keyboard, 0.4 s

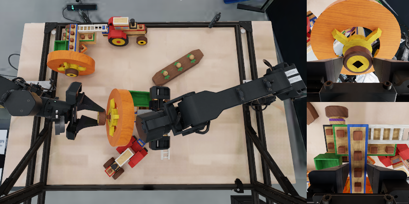R -9 606 68, -41 91 10, -1 10 -99, 32. L -167 552 66, 96 23 -15, 27 -71 65, 51. Camera 805, 0 98 20, 100 0 0

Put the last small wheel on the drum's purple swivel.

R> x32 L> d5 f1 w1 x41
